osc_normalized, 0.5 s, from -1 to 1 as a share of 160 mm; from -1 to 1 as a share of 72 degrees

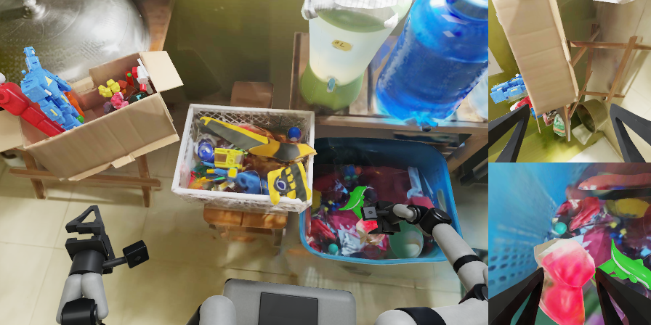R 400 -260 205, -11 47 -87, 99 15 -4, 58. L 226 439 685, 85 25 -47, -49 2 -87, 89. Camera 79 67 1388, 40 9 -91, 9 -99 -6

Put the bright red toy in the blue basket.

[-0.064, -0.034, -0.364, 0.004, -0.025, 0.060, 0.61, 0.000, 0.000, 0.000, 0.000, 0.000, 0.000, -0.98]
